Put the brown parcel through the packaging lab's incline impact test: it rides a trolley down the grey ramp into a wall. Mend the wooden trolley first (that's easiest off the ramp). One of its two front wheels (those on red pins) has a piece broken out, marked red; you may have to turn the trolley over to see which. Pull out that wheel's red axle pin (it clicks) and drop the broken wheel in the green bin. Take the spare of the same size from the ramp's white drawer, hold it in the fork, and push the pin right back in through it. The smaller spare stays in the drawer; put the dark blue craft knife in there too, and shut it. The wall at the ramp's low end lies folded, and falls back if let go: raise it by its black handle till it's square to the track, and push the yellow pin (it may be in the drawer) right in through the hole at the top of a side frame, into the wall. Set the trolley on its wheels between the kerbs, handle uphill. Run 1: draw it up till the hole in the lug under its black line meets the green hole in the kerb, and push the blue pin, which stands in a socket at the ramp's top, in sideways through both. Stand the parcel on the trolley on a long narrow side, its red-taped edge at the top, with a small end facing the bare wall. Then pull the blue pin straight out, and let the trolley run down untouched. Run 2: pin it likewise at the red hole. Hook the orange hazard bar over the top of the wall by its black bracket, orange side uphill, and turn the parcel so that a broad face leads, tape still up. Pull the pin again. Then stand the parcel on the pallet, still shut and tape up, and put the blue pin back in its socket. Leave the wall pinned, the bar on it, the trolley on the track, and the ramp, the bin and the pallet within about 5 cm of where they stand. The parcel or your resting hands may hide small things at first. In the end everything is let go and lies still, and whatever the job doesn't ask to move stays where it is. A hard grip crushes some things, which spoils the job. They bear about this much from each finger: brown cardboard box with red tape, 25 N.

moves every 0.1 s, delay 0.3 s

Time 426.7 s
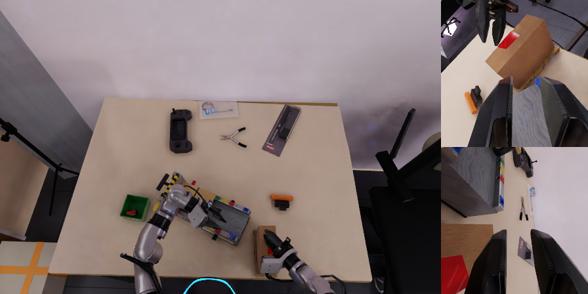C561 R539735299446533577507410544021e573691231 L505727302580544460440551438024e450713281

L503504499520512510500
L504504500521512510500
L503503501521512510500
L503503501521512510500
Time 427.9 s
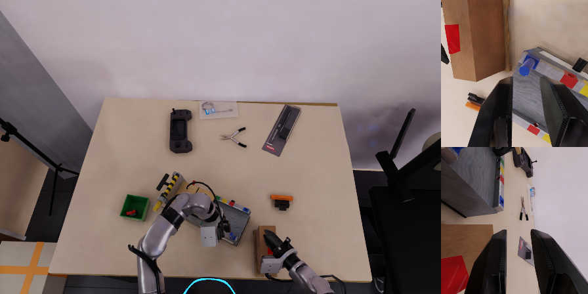C561 R539735299446533577507410544021e573691231 L508736298543587476412546508024e457698283

L503502504522511509500
L504501503522511509500
L505500503522511509500
L504497505516507506500
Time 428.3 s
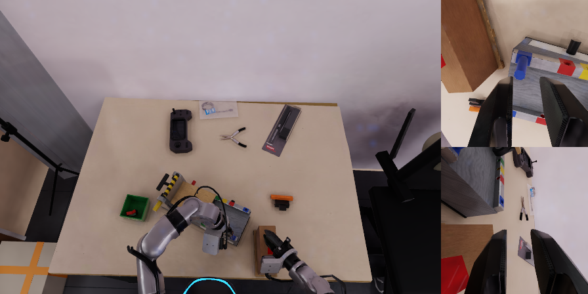C561 R539735299446533577507410544021e573691231 L508739298531595491410532530024e458694282

L504494505509503502500
L503493505505500499500
L503492505504500499500
L503492505503500499500
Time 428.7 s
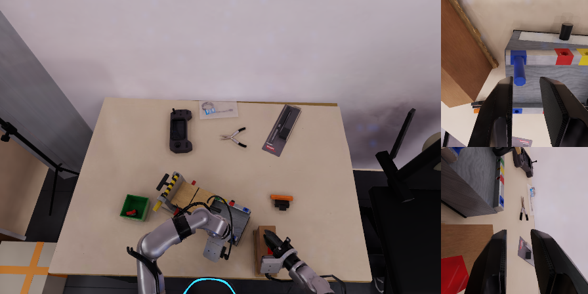C561 R539735299446533577507410544021e573691231 L508741297522597505413517546024e458692281

L502492506503500499500
L502494504
L501496502
L500498502
